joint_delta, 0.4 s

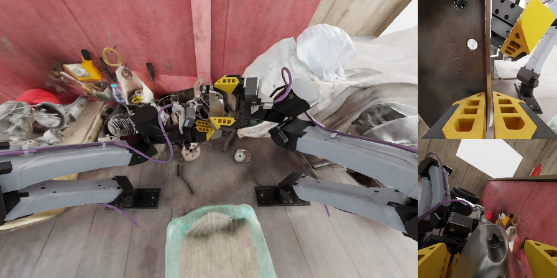R joints 34 61 35 45 -51 -14, 185 -31 392, 6 98 19, 87 -15 47, 85. L joints -47 69 27 43 37 -1, 168 -16 293, 10 -99 1, -99 -10 1, 4. Camera -81 -7 618, 54 0 -84, -2 -100 -1

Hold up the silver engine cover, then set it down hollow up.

R389382450371387554501 L501494503501496518496
